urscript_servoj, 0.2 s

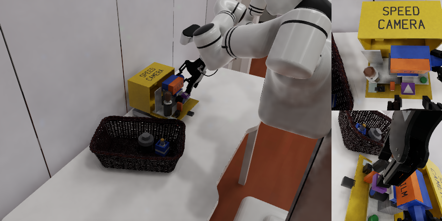R joints 61 69 -24 80 -90 -44 -51, 432 -147 144, 56 64 -53, 71 -3 71, 28. L joints -91 -123 -60 -63 139 -94 -80, 351 -85 158, 36 -1 -93, -3 -100 -1, 45. Camera -50 783 731, 42 -70 -58, -86 -51 0
servoj([1.0573, 1.2127, -0.4197, 1.4006, -1.5711, -0.7713, -0.8872]) # right
rq_move(140) # right
servoj([-1.5952, -2.1459, -1.0490, -1.0910, 2.4251, -1.6382, -1.3973]) # left
rq_move(69) # left

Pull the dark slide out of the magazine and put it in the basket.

rq_move(255) # right
servoj([-1.5933, -2.1468, -1.0435, -1.0807, 2.4257, -1.6265, -1.3944]) # left
rq_move(75) # left
